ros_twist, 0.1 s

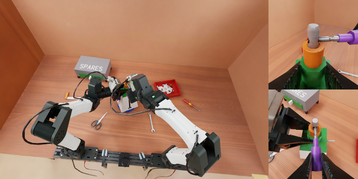R 298 -13 258, 60 40 -69, 56 -83 0, 14. L 346 28 206, 47 -86 -19, -88 -47 -1, 34. Camera -132 -47 920, 55 3 -83, 9 -100 2

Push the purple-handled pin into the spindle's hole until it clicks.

right_twist: {linear: {x: 0.000, y: 0.000, z: 0.000}, angular: {x: 0.00, y: 0.00, z: 0.00}}
right_gripper: {position: 0.000}
left_twist: {linear: {x: 0.000, y: 0.000, z: 0.000}, angular: {x: 0.00, y: 0.00, z: 0.00}}
left_gripper: {position: 0.023}
